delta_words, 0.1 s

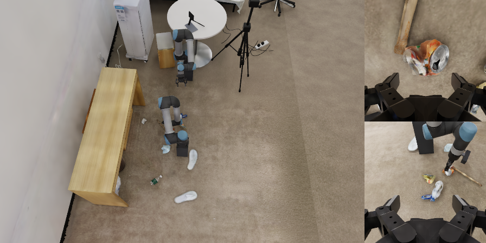R -11 2678 1857, 6 70 -72, -99 12 4, 85. L -149 3070 1453, 22 97 -14, 51 1 86, 85. Camera 3136, 0 89 45, 100 0 0

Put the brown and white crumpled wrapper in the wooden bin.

R right 0 tipaway 0 open 1 L right 2 down 7 away 1 tipaway 1 open 1
